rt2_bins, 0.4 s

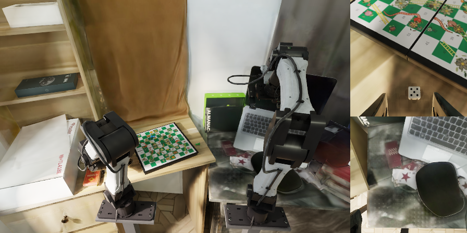R 272 -274 298, 44 0 -90, -1 -100 0, 98. L 224 286 36, 71 -36 -60, -46 -89 -1, 43. Camera -407 3 714, 82 7 -57, 7 -100 -3

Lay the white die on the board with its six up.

0 128 128 128 128 128 128 0 131 127 119 127 126 128 141
